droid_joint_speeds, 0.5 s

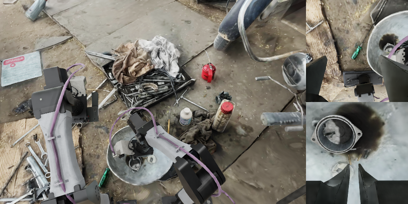R joints 33 87 55 -49 -18 -67, 215 4 8, -5 34 -94, 98 18 1, 13. L joints 11 87 110 -87 6 11, 282 201 253, 46 -2 -89, -3 -100 1, 87. Camera -87 -28 852, 57 -4 -82, -10 -99 -2

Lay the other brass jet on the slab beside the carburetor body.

[0.00, -0.01, -0.01, 0.01, 0.00, 0.00, 0.85, 0.00, 0.00, 0.00, 0.00, 0.00, 0.00, 0.00]
